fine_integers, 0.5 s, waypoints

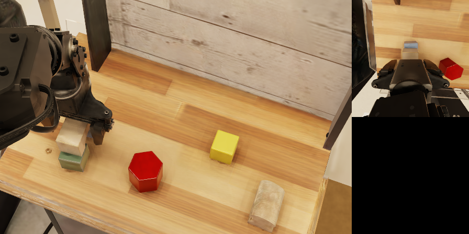R 252 108 52, 0 1 -100, 8 -100 -1, 55. Camera -3 -122 640, 46 18 -87, 36 -93 0
25171,10804,5214,-31308,-1262,-68,5548

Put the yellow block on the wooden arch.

25694,8105,12455,-31315,-966,103,5570
